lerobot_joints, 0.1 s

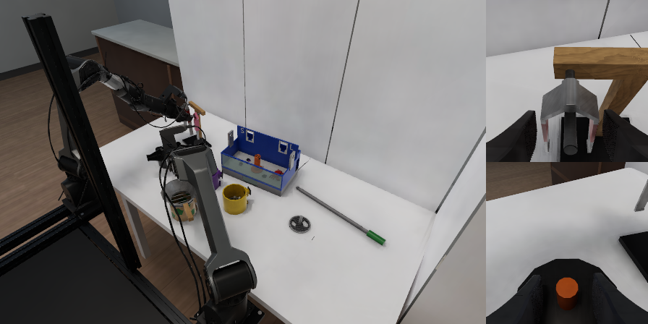R joints 63 145 -100 2 -17 -3, 312 279 65, 43 80 -41, 88 -47 0, 41. L joints 13 104 -52 63 -25 -45, 466 326 128, 79 -21 -57, -25 -97 1, 55. Camera -252 -534 764, 61 48 -63, 62 -78 0
{"right_j1.pos": 62.8, "right_j2.pos": 145.5, "right_j3.pos": -99.9, "right_j4.pos": 1.8, "right_j5.pos": -17.3, "right_j6.pos": -3.2, "right_grip.pos": 41, "left_j1.pos": 13.2, "left_j2.pos": 104.2, "left_j3.pos": -51.9, "left_j4.pos": 63.0, "left_j5.pos": -24.6, "left_j6.pos": -45.1, "left_grip.pos": 55}

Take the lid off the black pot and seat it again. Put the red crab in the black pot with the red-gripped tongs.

{"right_j1.pos": 62.8, "right_j2.pos": 145.5, "right_j3.pos": -99.9, "right_j4.pos": 1.8, "right_j5.pos": -17.3, "right_j6.pos": -3.2, "right_grip.pos": 37, "left_j1.pos": 13.2, "left_j2.pos": 104.2, "left_j3.pos": -51.9, "left_j4.pos": 63.0, "left_j5.pos": -24.6, "left_j6.pos": -45.1, "left_grip.pos": 52}
